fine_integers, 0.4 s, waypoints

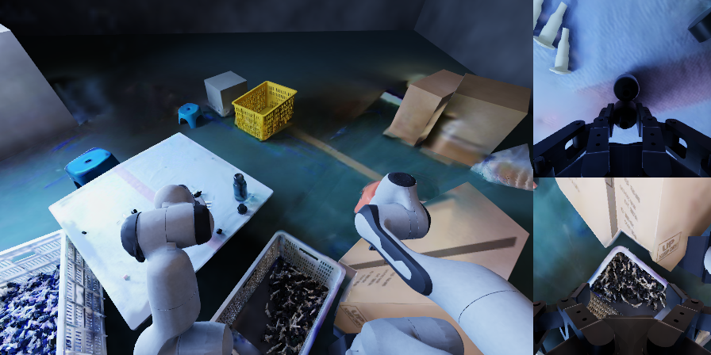R 326 -299 311, 0 -3 -100, -100 -5 0, 85. L 539 447 30, 1 0 -100, -81 -59 -1, 24. Camera -89 80 1114, 67 -1 -74, -2 -100 -1
32631,-29879,31102,22580,-21534,274,8491,53938,44717,2985,-27958,14165,-117,2410

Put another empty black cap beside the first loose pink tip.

32633,-29881,31105,22580,-21536,275,8500,49886,48851,7766,-28750,12748,51,0
